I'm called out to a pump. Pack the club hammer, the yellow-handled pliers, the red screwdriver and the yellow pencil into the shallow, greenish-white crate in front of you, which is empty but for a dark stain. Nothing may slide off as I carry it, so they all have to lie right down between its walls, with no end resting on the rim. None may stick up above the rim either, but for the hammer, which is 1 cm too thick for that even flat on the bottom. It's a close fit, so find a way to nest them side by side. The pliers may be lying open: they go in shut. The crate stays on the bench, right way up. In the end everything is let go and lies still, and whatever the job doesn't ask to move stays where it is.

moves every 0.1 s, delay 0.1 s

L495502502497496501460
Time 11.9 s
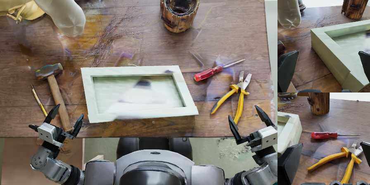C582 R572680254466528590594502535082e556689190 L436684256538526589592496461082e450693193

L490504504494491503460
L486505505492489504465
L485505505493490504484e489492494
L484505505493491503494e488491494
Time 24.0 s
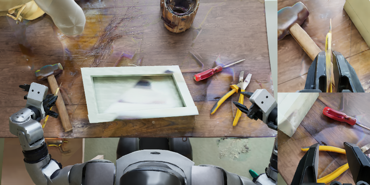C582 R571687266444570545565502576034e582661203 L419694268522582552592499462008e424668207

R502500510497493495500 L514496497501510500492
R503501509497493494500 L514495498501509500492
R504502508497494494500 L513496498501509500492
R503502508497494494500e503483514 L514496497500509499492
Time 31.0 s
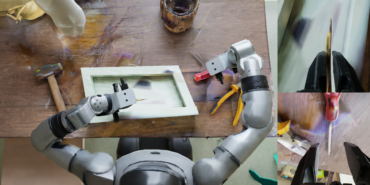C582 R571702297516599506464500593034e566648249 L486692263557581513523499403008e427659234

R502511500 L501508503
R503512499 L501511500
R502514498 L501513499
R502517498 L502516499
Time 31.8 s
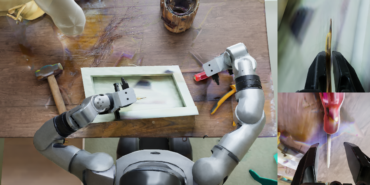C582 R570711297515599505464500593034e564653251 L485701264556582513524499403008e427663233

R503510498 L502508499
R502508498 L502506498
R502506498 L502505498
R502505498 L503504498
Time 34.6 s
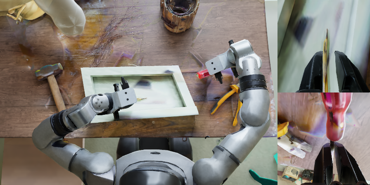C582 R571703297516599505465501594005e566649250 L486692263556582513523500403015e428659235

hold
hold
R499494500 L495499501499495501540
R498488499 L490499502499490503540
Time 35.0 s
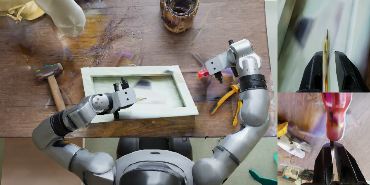C582 R571703297516599505465501594005e566648250 L486692264556582514524500403029e428659235

R497486499500501501495 L488499501499488504528
R494487499 L486500501498488504508
R491488499500502502495 L484501501497488503500e493486490
R491488498 L484501501497489503500e492483488
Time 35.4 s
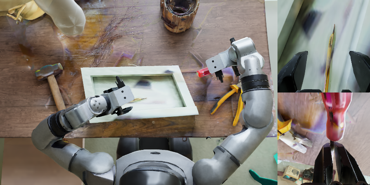C582 R570698297515599505466500594005e567646249 L481691265549584522538502407056e427657234

R489490498500502503495 L486501500497490502500
R487490498500501503495 L489501500497491501500
R486491498500501503495 L486501501498490501500
R486492498500502503495 L486500502498490501500
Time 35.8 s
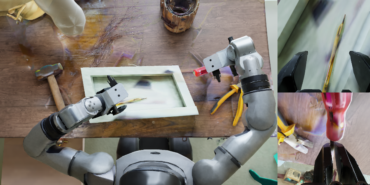C582 R566694296512599505468499595005e567644248 L476692265543587525549501413056e425653230

R485493497499502503495e499490500 L485499502498490501500
R485493498500502503495e498489500 L486499502498491501500
R486496496499502502495 L485500502498491502500
R486499495498502502495 L486500503498491502500
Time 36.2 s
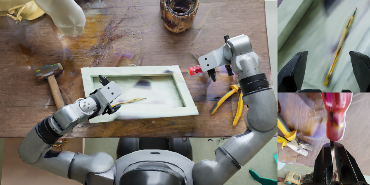C582 R561691295509599504470498595005e567641248 L470691266539588528558501419056e424649227

R486497496499502503495 L486500503498490502500e499487492
R485496497500502503495 L484501502497490502500e499487490
R483496497500501503495 L484502501497490501500
R484496498501501502495 L486503500496491500500
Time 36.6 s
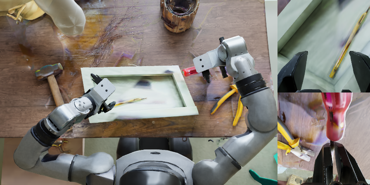C582 R556690294506600504472498596005e567640248 L465691268532589532567502426056e424646224

R484497498500502502495 L485502501497491501500
R483497498501502502495e496491502 L485501502497491501500
R483496499501502502495e495490502 L485502501497491501500
R484499497500502502495 L484502501496490501500
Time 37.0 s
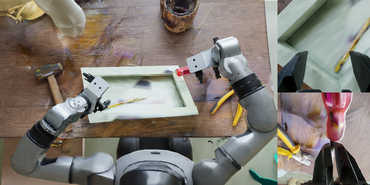C582 R550687293504600505473496596005e566638248 L460691268528590532574501433056e424643222

R486502495499502502495 L483502501496490501500
R485500497 L483502501496490501500
R483499498500501501495 L483502501497490502500
R482498499501502502495 L483502501496490502500
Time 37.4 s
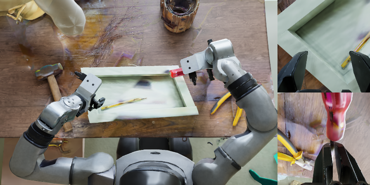C582 R545688292502600503475497597005e565636249 L455690269524591533581500442056e424642221

R483498499 L483503500496491502500
R483498499 L483502500496491501500
R482498499501501501495e492492504 L483502500497490501500
R483498499e492492504 L483502500496490501500
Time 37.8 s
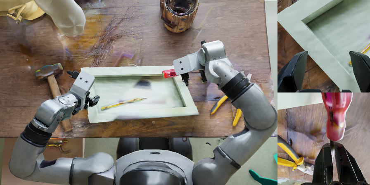C582 R539687291500600505476496597005e563635250 L449690270519593533587500450056e424642220

R485501497501502500495 L483503500496490501500
R486503496500503500495 L482503500496490501500
R485501498 L483503500496491501500
R484499499 L483502500496491502500
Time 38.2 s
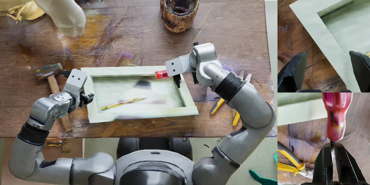C582 R534687289501600504479496598005e560633251 L444691271514594532592500460056e424642221

R483499499502502500495 L483502501496491502500
R484499499 L484502500496491501500
R484499499 L483503500496490501500
R483499499502502500495 L483503500496490500500
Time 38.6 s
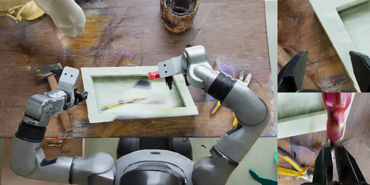C582 R528687288501600505481495598005e557633253 L438691272509595530596500470056e424643222

R484499500 L485503500497491500500
R484499499 L484503500497491501500
R484499499502502499495 L483503501497491501500
R484499499 L484502501496491500500
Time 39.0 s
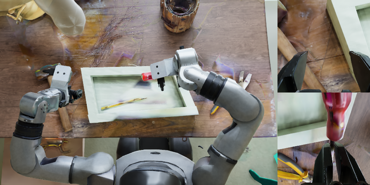C582 R523687287502600506482494598005e553633255 L433692272506596529598500481056e424644223

R484500500502502499495 L483503500496490501500
R484500500502502499495 L481503500496490502500e502498505
R484499500502502499495 L483504499496490501500
R485499501503503499495 L483505499495490500500
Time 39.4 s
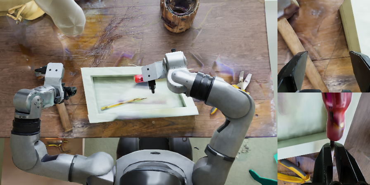C582 R517687285504600506483494598005e548633257 L428691274503596527600500491056e424645225

R485499501503503499495 L481508498495490500500
R485500501502503499495 L482505499496491501500
R485500501502503498495 L482505499496490501500
R485500501502503498495 L483505500496490501500
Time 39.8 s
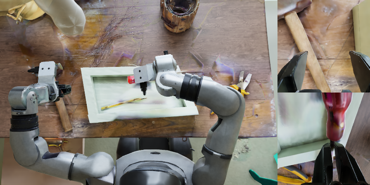C582 R512688284506600507485493599005e542633258 L423693274501597523600498503056e425645227

R486499501503503498495 L482505499496490501500
R487500502503504499495 L482505499496491501500
R487500502503503499495 L485506499496491501500
R488500502502503499495 L485506498496492501500
